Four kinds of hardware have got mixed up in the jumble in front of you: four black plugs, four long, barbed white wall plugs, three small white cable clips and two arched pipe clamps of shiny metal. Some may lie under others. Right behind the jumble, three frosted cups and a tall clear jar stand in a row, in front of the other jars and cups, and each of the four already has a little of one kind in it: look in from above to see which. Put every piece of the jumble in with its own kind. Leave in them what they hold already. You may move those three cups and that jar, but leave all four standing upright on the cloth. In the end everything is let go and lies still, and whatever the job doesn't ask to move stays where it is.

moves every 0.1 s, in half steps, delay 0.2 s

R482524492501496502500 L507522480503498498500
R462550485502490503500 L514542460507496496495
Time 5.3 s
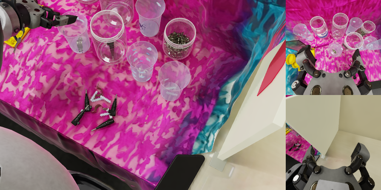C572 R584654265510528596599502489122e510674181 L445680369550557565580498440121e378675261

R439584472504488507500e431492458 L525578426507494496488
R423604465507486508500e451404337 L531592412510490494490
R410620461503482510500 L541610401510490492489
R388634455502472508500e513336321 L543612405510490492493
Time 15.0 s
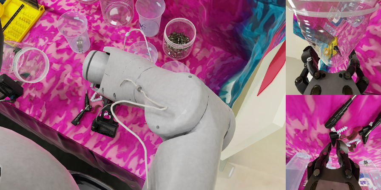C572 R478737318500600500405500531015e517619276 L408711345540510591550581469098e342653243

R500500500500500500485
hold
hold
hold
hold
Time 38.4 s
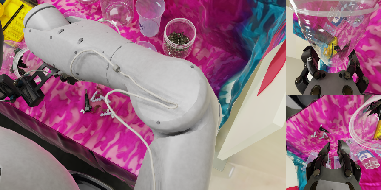C572 R449706326490599503430491571024e509609279 L408711345540510591550581469098e342653243

R537578500498416485500e444510506
R534592499498420485500
R523582496499442489500
R511562496501460493500
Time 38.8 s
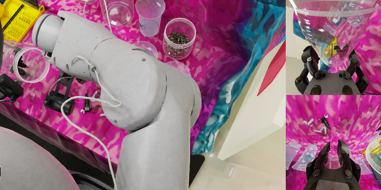C572 R456721328497600500402497519024e499609280 L408711345540510591550581469098e342653243

R505534497500480496500e497532499
R503512496e509520500
R496500497
hold
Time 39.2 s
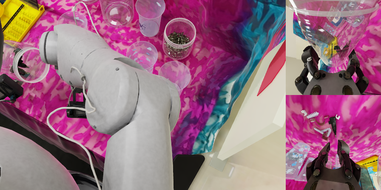C572 R456727327500600500400500505024e496614280 L408711345540510591550581469098e342653243

hold
hold
R500512500
R500524500
R499534498
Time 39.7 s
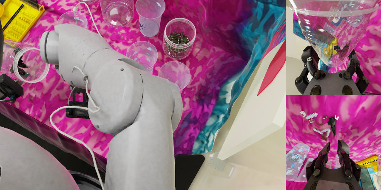C572 R457728328500600500400500506024e496616280 L408711345540510591550581469098e342653243

R498536497e508548493
R498532497e512546493
R494528494498504505500
R497516495
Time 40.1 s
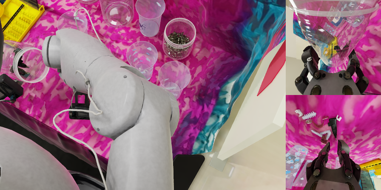C572 R457734328501600500400501505024e496621279 L408711345540510591550581469098e342653243

R498508497
R498502488
R498502476e528508496
R497500470e535510497
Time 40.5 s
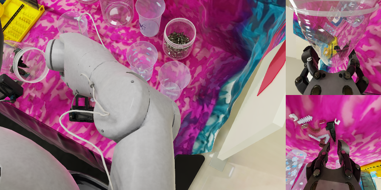C572 R456737326500600500400500506024e498625278 L408711345540510591550581469098e342653243

R494500469
R497502483
R500504500
R501502506500500500492
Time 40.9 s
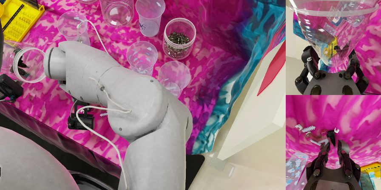C572 R456737321499600500400499506024e502626278 L408711345540510591550581469098e342653243

R499502503499500498492
R497502499500500500495
hold
hold
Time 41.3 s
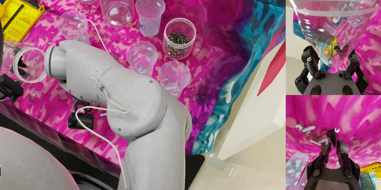C572 R456737322500600500400500506017e502626278 L408711345540510591550581469098e342653243

hold
R499500498500500500495
R499500498500500500495
hold
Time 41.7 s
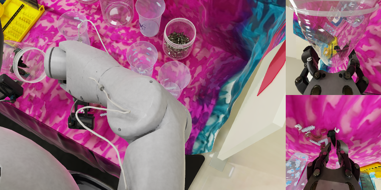C572 R456737322500600500400500506015e502626278 L408711345540510591550581469098e342653243

hold
hold
hold
R500500500500500500486
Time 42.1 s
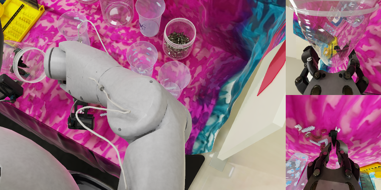C572 R456737322500600500400500506015e502626278 L408711345540510591550581469098e342653243

R500500500500500500486
R500500500500500500487
R500500500500500500487
R500500500500500500487
